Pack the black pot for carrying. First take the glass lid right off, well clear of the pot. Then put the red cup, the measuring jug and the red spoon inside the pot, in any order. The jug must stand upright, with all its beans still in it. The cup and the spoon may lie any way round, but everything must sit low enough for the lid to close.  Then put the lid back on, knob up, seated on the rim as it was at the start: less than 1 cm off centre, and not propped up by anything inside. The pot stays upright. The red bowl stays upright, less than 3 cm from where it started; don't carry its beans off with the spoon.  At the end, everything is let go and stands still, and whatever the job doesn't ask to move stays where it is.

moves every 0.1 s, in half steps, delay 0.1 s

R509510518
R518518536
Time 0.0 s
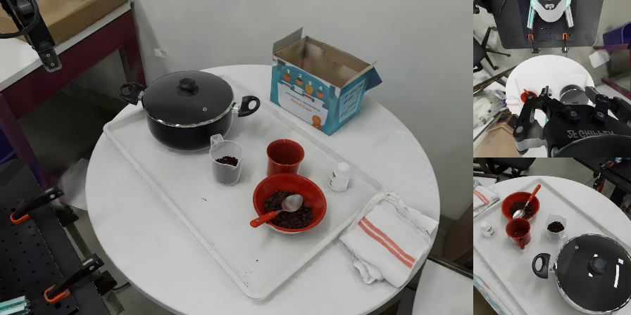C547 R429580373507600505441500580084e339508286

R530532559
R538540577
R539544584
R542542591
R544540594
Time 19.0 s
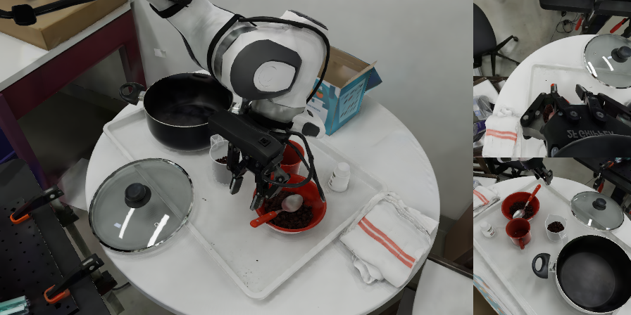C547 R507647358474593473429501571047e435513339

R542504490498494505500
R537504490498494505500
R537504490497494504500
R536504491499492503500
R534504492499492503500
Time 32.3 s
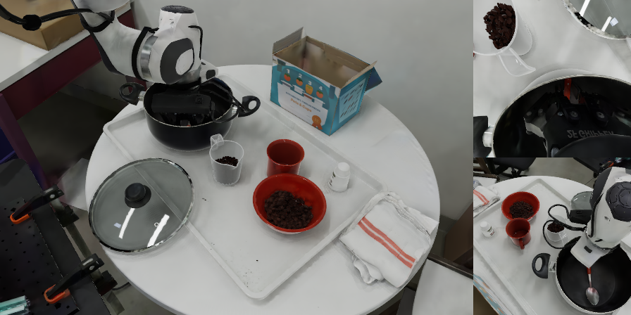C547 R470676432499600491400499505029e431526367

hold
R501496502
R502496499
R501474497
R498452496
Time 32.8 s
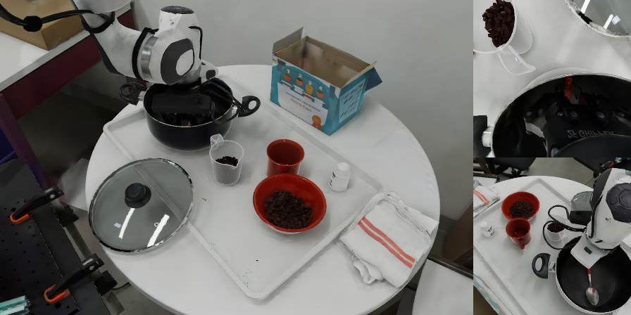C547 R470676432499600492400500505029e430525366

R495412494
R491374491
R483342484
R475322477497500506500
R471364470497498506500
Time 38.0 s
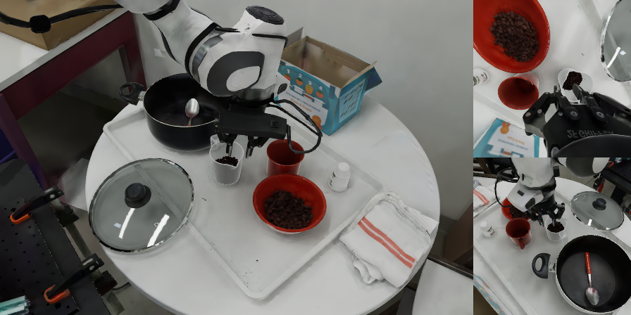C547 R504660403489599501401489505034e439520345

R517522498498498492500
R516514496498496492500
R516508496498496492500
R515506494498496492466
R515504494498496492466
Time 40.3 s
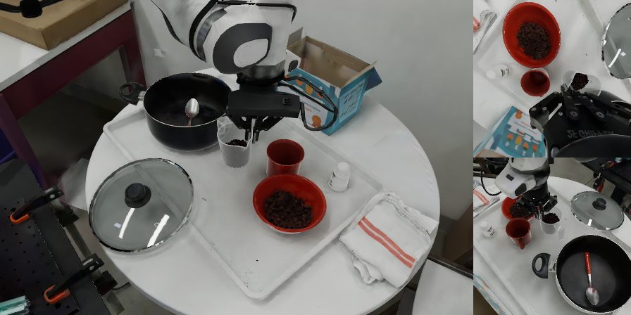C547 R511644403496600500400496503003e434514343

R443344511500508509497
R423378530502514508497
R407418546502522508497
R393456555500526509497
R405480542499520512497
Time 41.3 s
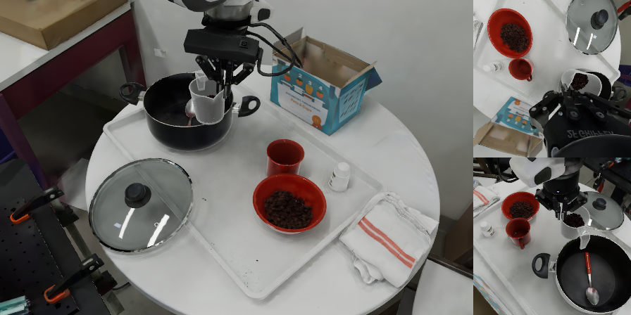C547 R492628420494600501403494524003e422505346

R417488549503524505497
R411488555502528504497
R422488545502524504497
R420490546502524504497
R422490545502524504497
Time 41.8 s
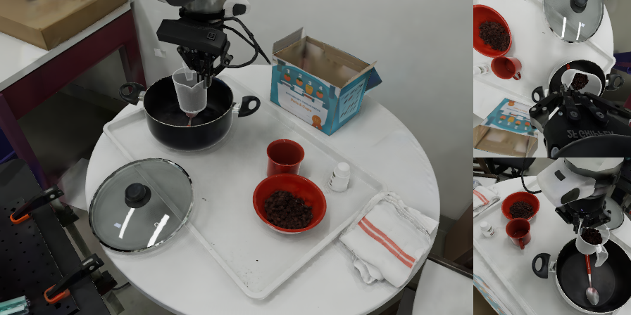C547 R481630431494600502407494536003e419505350

R425490543503524505497
R429492541503520505497
R444490527503516505497
R452492520503514505497
R457492518501514506497
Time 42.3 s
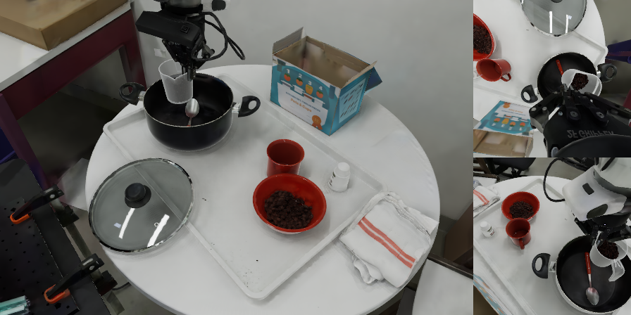C547 R473630439495600503411494545003e417505352

R459492517501512506497
R459492517500512504497
R462492517500510504497
R464494514500510504497
R468494512500508504497
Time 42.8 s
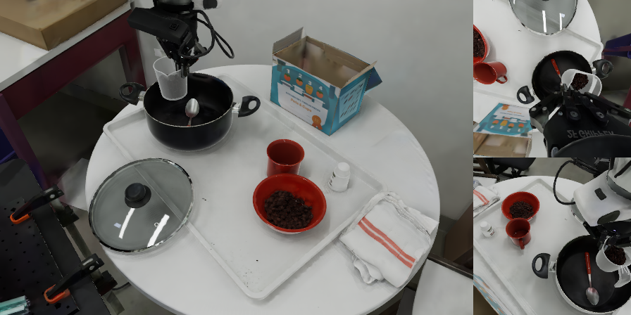C547 R469631442495600503413494549003e416505354

R470494511500508504497
R473494509502506504497
R479492507502506504497
R481492503500504504497
R483492498500504504497
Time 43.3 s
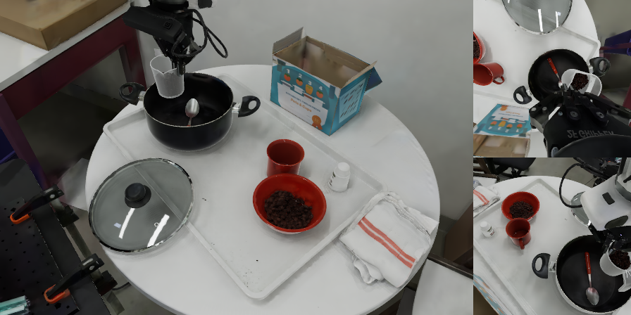C547 R467631444495600504415494552003e416505355

R483492498500504504497
R483490498
R483490498
R483490498
R485490497
R488492495
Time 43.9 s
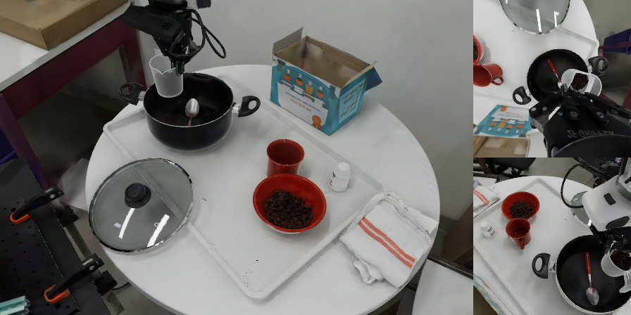C547 R465631445494600504415493553003e415505355

R493492490
R496492488
R499492489
R500494491
R500498496
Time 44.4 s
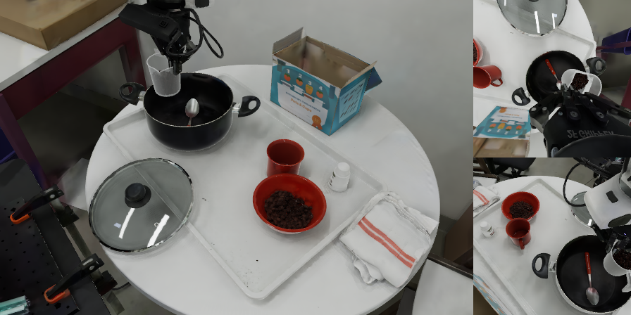C547 R465630444493600504416492553003e415505354

hold
hold
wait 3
R502522504
R502542504
R503572505
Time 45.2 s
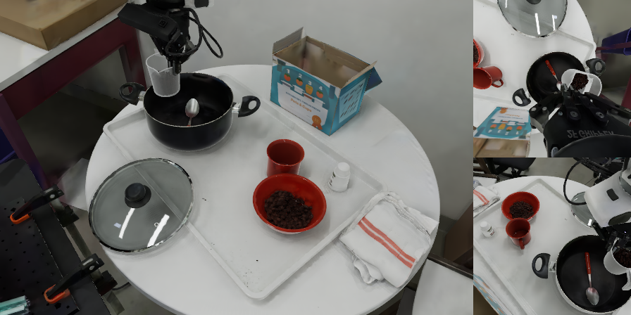C547 R464631443493600503416492553003e416505354

R506596508
R513588511
R517592511
R520592512502498495497
R520590512501498493497
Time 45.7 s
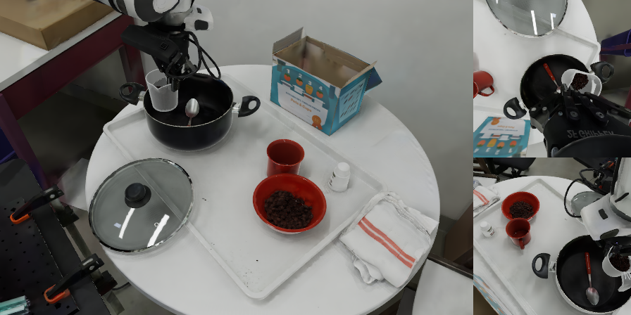C547 R462643443490599503416490554003e419509357

R519588515501498493497
R520580517501498493497
R519572519501498493497
R520562521501500493497
R520554521501500493497
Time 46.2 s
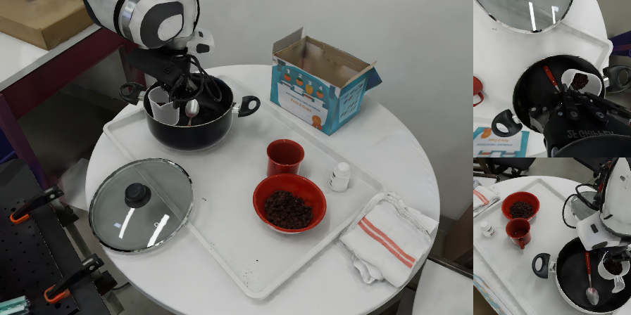C547 R462655442490599504416489553003e424515361

R522544520500500491497
R521536519500498491497
R521528519500498491497
R519522519500500491497
R520520517500500491521
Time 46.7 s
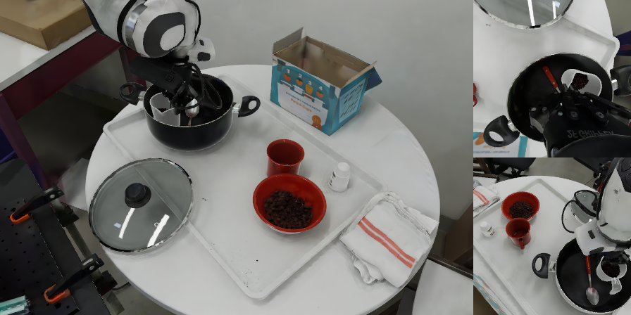C547 R462660442489599503416489553003e426518363

R520518517500500491521
R519518515500500491519
R519518515501498493509
R513518511501498493500
R507516510
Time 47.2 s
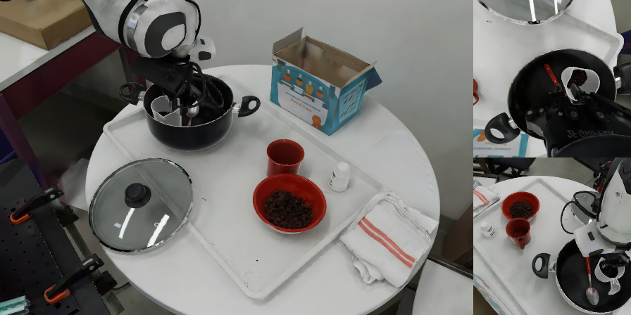C547 R464661444492600504416491553024e426519364

R505510504
R503504501
hold
R502496499
R499496498
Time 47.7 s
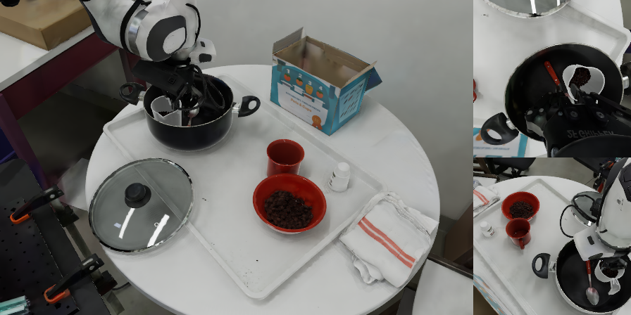C547 R465663445494600504415493553024e426520366

R496474497
R495454496
R495414494
R490380489
R496356475
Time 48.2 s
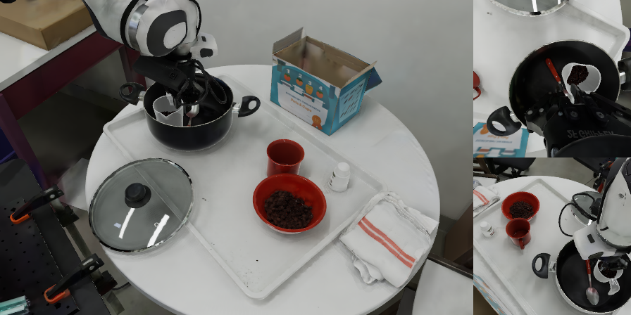C547 R467656446496600505415494552024e424517363

R505346461
R524388442496502505500
R542434429496498505500
R551478424495498503500
R533500438496496505500
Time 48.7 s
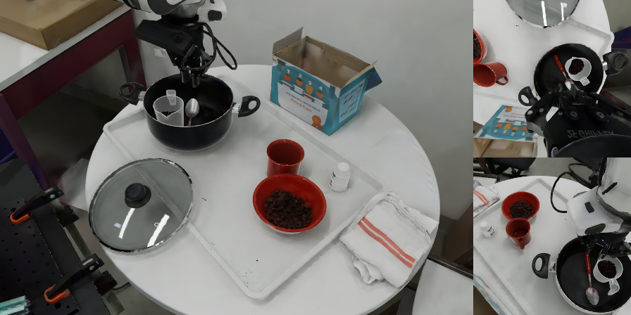C547 R476637441499600504416497555024e420509357

R537512440496496505506
R544514446495494503506
R557518444495494503505
R547516456496494502500
R555518458496494502500
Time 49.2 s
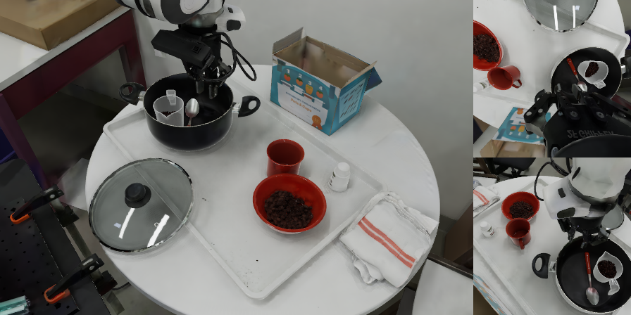C547 R485639432500600502417499556030e422509354

R562518459496492500500
R572520456496492500500
R556518464498494501500
R559520463498494501505
R564520463498494501505
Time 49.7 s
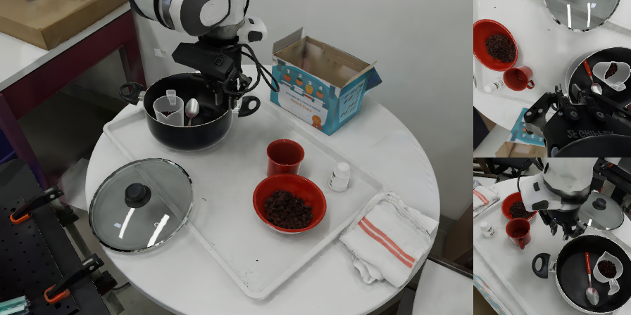C547 R498642424502600500417502555030e427512353

R576522459497494499500
R560518467497494499500
R563520465497494499500
R560520467498494501500
R562518468498494501500
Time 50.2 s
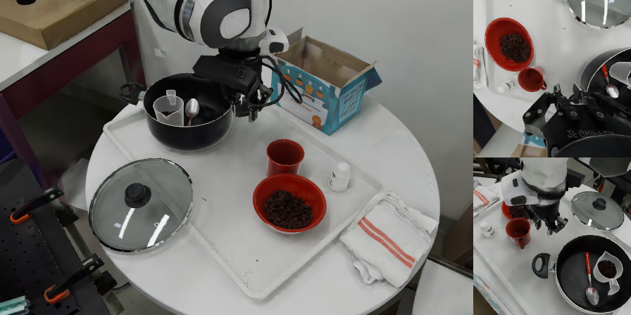C547 R509644418504600498417505555035e431515353

R558518468498494501500
R540514477498494501500
R531512482499494503500
R527510486499494503500
R524508485499494503500
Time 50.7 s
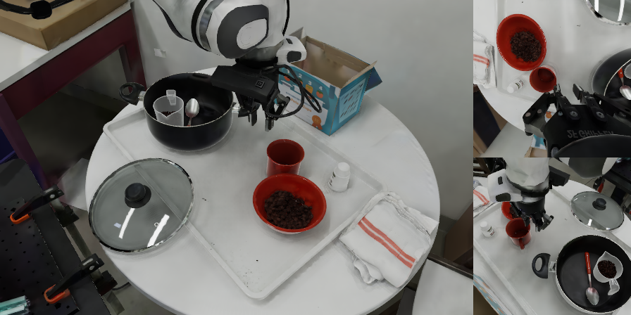C547 R517647413506600497417507555035e434519353

R523508484499494503500
R521508485499494503500
R519508485499494503500
R518508486499494503500
R518508486497494504500
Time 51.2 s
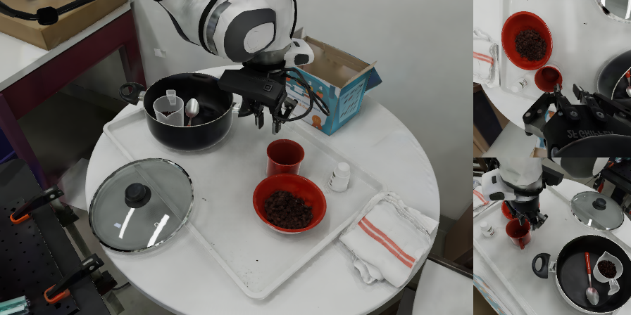C547 R522647411508600496417508555035e436521353

R512508489498494505500
R507506492500494504500
R503506492498494505500
R500504491498494505500
R498502492498496505500
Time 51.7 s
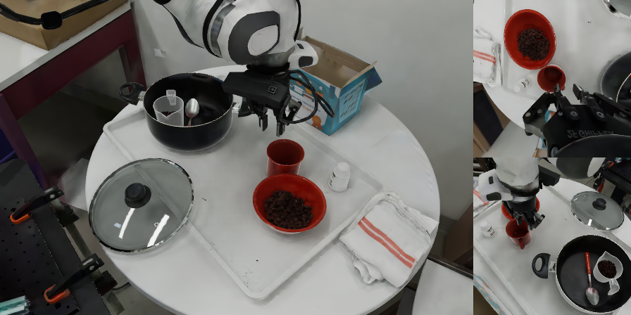C547 R524648411508600496417509555035e437522353

R498502492498496505500
R499502494500496504500
hold
R496502502
R494500505
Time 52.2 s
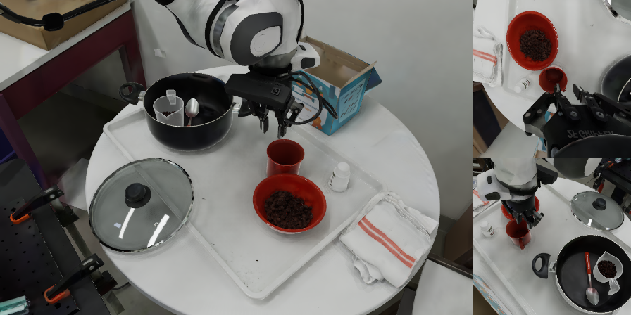C547 R524648409507600495415508553035e437522352

R495500507
R496498505
hold
hold
hold
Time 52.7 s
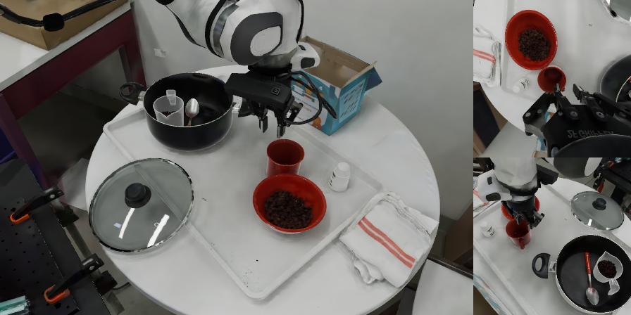C547 R524648410506600496415507553035e437522352

hold
hold
hold
R498518501
R500536500
R500556500
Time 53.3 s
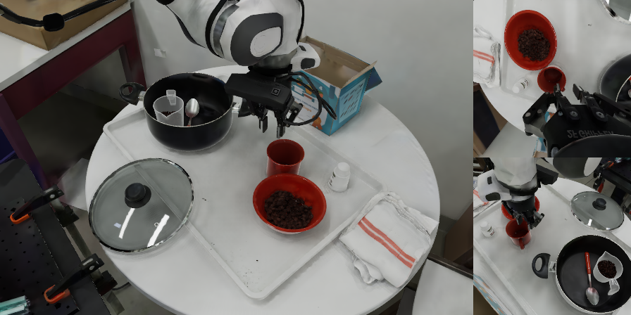C547 R523649409505600496415507553035e438523352

R504568503
R510568506
R514564506
R516552505
R518542504
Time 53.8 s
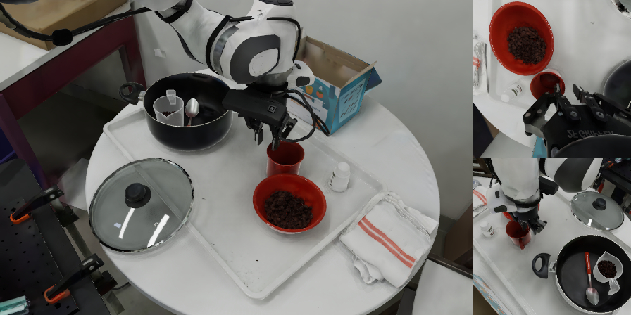C547 R521660409503600496415505553035e440527354

R518530504501500493500
R519522502501500493500
R519514502501500493500
R518508500499500494500
R516506501499500494465
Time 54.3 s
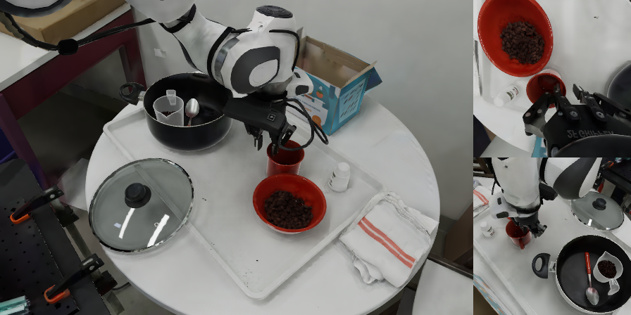C547 R522664410503600496415504553035e442531355

R515504499499500494465
R512504498499500494468
R512506498499500494478
R511506499499500494488
R509506500
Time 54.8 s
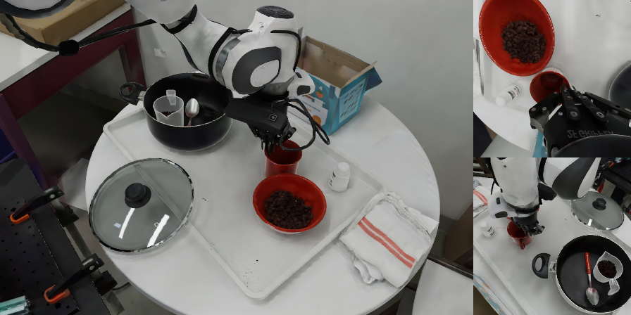C547 R523664410504600497415505553004e442531355

R504506500
R502504499
R502504499
R499504498
R499504498
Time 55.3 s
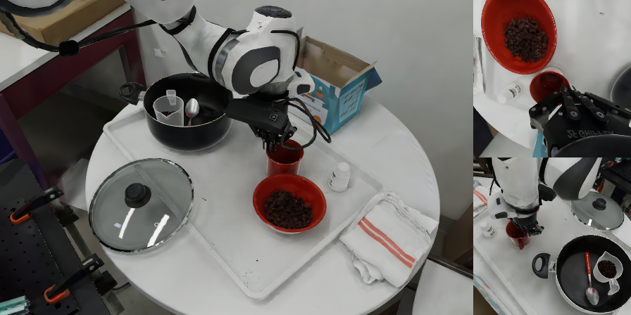C547 R524664410506600496415507552004e442531355

R499504498
R499484498
R499464498
R499426498
R499388498
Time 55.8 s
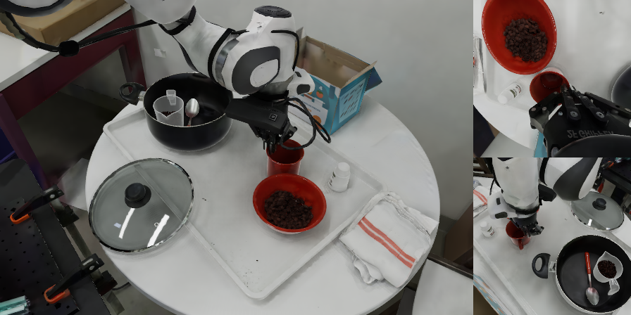C547 R524664410506600496415507553004e442530355

R495348498
R488320495
R478354493
R460356505499500507496
R444362513500502509496
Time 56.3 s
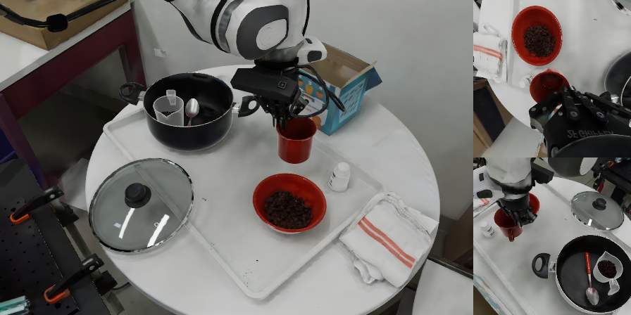C547 R528644411510599496416511554004e437522353

R423384530501506511496
R408400545503510510496
R399420552502512508496
R392448556502514508496
R391466554500516509496
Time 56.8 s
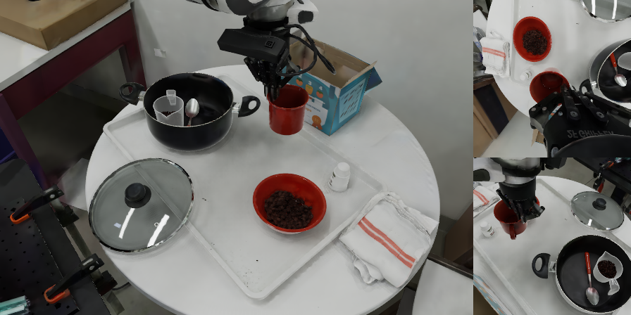C547 R519628420509599496419510558004e430515353

R392478553500516509496
R415478532500512509496
R417478531500512509496
R416478534499512507496
R408478543499514507496
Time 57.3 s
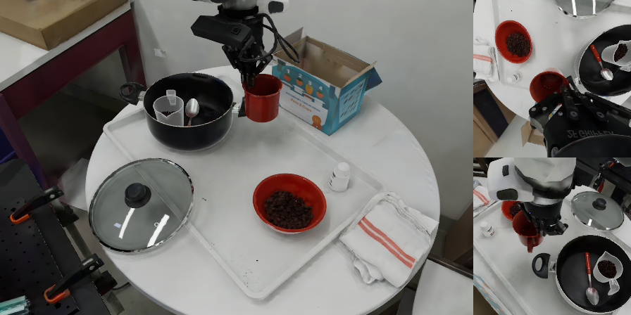C547 R508630431508600495424509565004e426513357

R422476531499510507496
R419478535499510507496
R417478536499512507496
R410482544499514507496
R426480531499510507496
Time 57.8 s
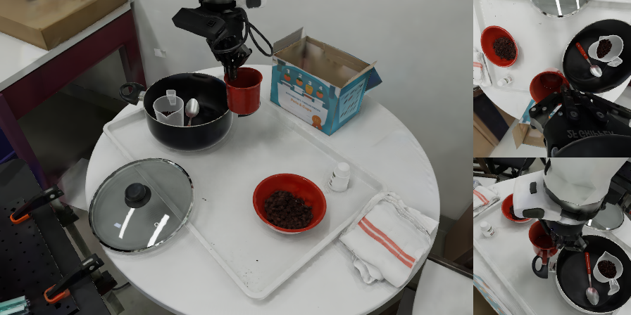C547 R498631439508600496429509570004e423513360

R424482535499510507496
R427484533499512507496
R429486532497512506496
R431488531497510506496
R445486519497506506496
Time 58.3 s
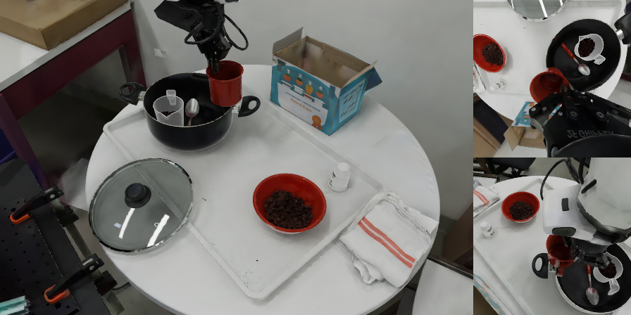C547 R486631449507600496435508575004e419514364

R456484516497506506496
R463482510497506506496
R465482511497506506496
R467482510497504506496
R468480512497504506496
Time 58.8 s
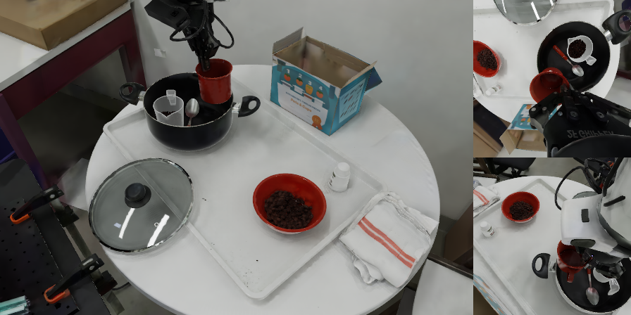C547 R482632452507600495437508577004e418514365

R468480512497502506496
R471480513497502506496
R471480513497502506496
R475480508497502506496
R479480504497502506496
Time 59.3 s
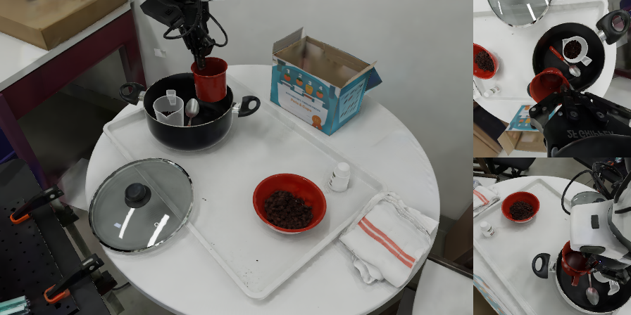C547 R479633455507600495438508578004e417514367

R482478500497500506496
R484478499497500506496
R484478499497500506496
R484478499497500506496
R484480499
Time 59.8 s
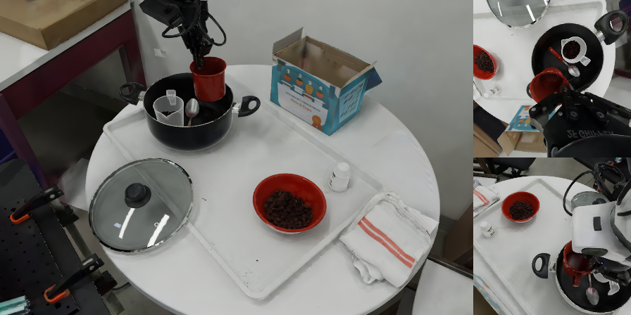C547 R478632455506600495439508579004e417515367

R487484497
R491490496
R495492494
R496494493
R499496494
